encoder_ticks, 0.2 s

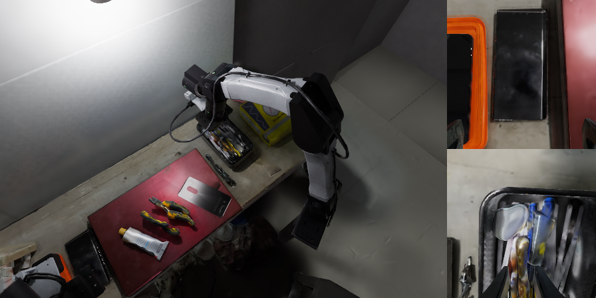R joints -7 115 94 -60 2 6, 417 -366 86, 16 -6 -99, -22 -97 2, 19. L joints -14 105 82 -37 4 7, 441 188 119, 47 -19 -86, -38 -92 0, 85. Camera 152 3 759, 25 -41 -88, -86 -52 0
1973,3353,3119,1365,2074,2115,19,1889,3241,2975,1632,2097,2132,85

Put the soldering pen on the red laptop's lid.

1967,3350,3103,1370,2057,2099,19,1889,3241,2975,1632,2097,2132,85
